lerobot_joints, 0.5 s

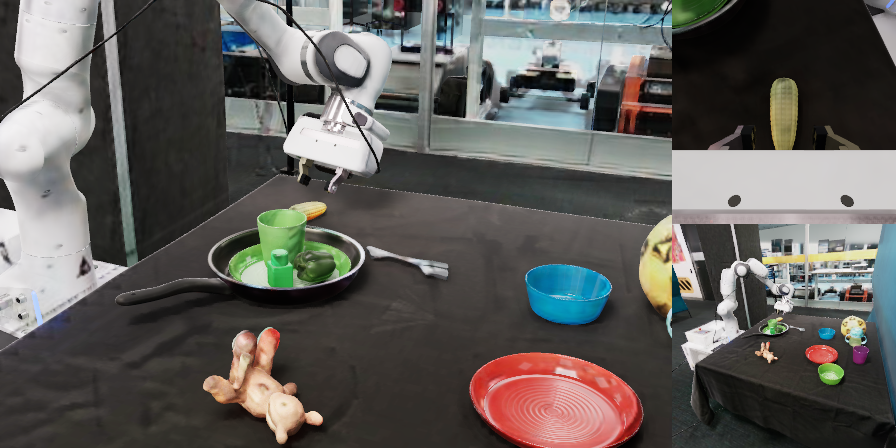R joints 19 14 29 -119 -20 99 32, 347 298 64, -18 -54 -82, -95 31 1, 52. Camera 913 -956 528, -36 86 -37, 92 39 0
{"j1.pos": 18.8, "j2.pos": 13.7, "j3.pos": 28.7, "j4.pos": -119.5, "j5.pos": -20.3, "j6.pos": 99.3, "j7.pos": 31.5, "grip.pos": 64}

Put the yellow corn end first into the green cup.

{"j1.pos": 19.1, "j2.pos": 17.7, "j3.pos": 28.2, "j4.pos": -120.7, "j5.pos": -22.7, "j6.pos": 103.6, "j7.pos": 34.1, "grip.pos": 64}
